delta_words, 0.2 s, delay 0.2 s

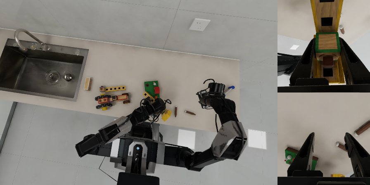R 384 797 112, 3 97 25, 32 23 -92, 47. L 148 837 35, 58 81 6, 60 -48 65, 31. Camera 950, -1 98 19, 100 1 0

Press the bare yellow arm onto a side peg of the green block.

R right 0 open 1 L left 5 down 30 near 16 tipnear 21 ccw 25 tipleft 9 close 31
